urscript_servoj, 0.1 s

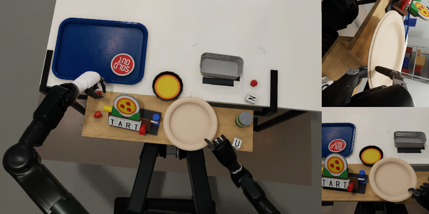R joints -10 -35 43 3 -62 -3 -47, 370 -113 47, 59 66 -47, 31 36 88, 2, tips 0 109 179, 2 128 175, -8 100 123, -30 101 120, -51 110 120. L joints -72 64 -80 21 -15 -3 -29, 498 313 136, -27 -49 -83, 96 -8 -27, 19, tips 12 113 182, 12 147 184, 14 106 127, 37 110 123, 59 116 121. Camera 226 54 1233, 22 2 -98, 9 -100 0
servoj([-0.1737, -0.6087, 0.7442, 0.0595, -1.0837, -0.0587, -0.8271]) # right
rq_move(248) # right
set_thumb([0.000, 0.109, 0.179]) # right
set_index([0.002, 0.128, 0.175]) # right
set_middle([-0.008, 0.100, 0.123]) # right
set_ring([-0.030, 0.101, 0.120]) # right
set_little([-0.051, 0.110, 0.120]) # right
servoj([-1.2636, 1.1132, -1.3931, 0.3578, -0.2618, -0.0507, -0.5106]) # left
rq_move(190) # left
set_thumb([0.012, 0.113, 0.182]) # left
set_index([0.012, 0.147, 0.184]) # left
set_middle([0.014, 0.106, 0.127]) # left
set_ring([0.037, 0.110, 0.123]) # left
set_little([0.059, 0.116, 0.121]) # left

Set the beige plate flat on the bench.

servoj([-0.1734, -0.6078, 0.7567, 0.0849, -1.0885, -0.0855, -0.8614]) # right
rq_move(255) # right
rq_move(168) # left
